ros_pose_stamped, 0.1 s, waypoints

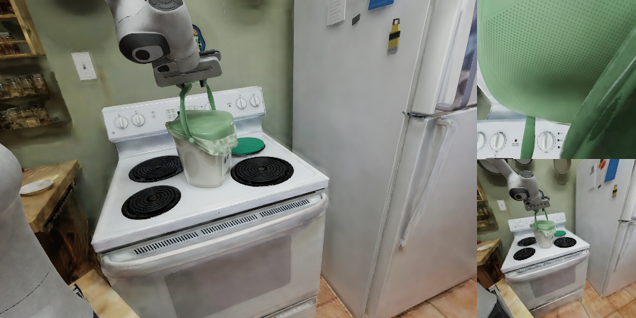R 578 164 342, 54 44 -72, -70 71 -8, 49. Camera 33 -436 438, 70 57 -43, 59 -80 -9
pose: {position: {x: 0.5776, y: 0.1641, z: 0.3417}, orientation: {x: -0.363, y: 0.853, z: 0.106, w: 0.361}}
gripper: {position: 0.0488}

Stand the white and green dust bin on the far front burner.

pose: {position: {x: 0.6142, y: 0.1652, z: 0.3588}, orientation: {x: -0.328, y: 0.867, z: 0.091, w: 0.365}}
gripper: {position: 0.0509}
